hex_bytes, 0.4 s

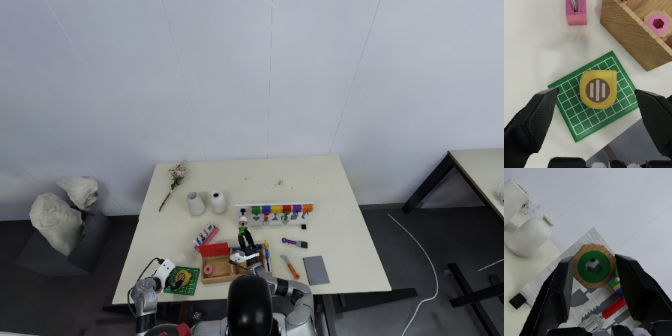R -67 897 406, -34 -25 90, 64 -77 3, 37. L -348 983 266, 33 80 51, 81 3 -58, 75. Camera 1076, -2 76 65, 100 3 0

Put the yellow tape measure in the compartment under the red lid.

800800800800800800FFF7887FF8147D07EF7D4111
